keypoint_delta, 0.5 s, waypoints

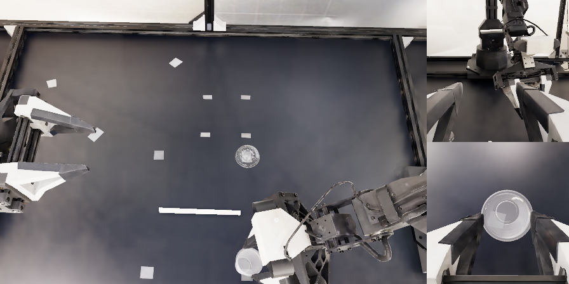R 62 624 104, -60 79 -14, -21 1 98, 38. L -160 432 204, 100 -8 -3, -3 0 -100, 47. Camera 697, 0 90 44, 100 0 0

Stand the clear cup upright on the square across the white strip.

R486515489529521516532521494 L500500500500500495500500504
